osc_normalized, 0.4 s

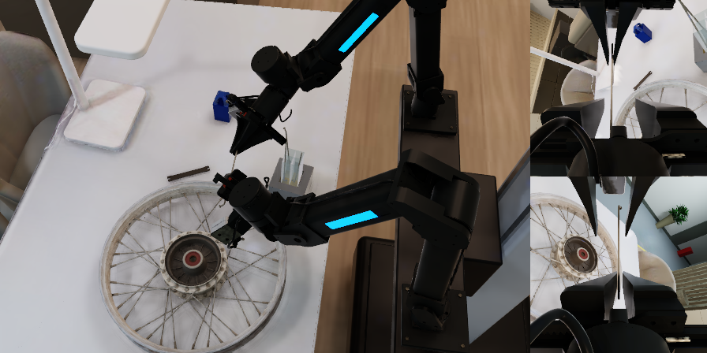R 398 -10 303, 48 78 -40, 65 -1 76, 2. L 389 65 300, 54 -67 -50, -67 2 -74, 36. Camera 246 607 1218, 8 -52 -85, -99 -15 0

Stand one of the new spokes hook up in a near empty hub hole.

[0.001, 0.000, 0.007, 0.005, -0.005, 0.004, 1.00, 0.043, -0.061, -0.051, -0.006, -0.001, -0.001, 0.68]
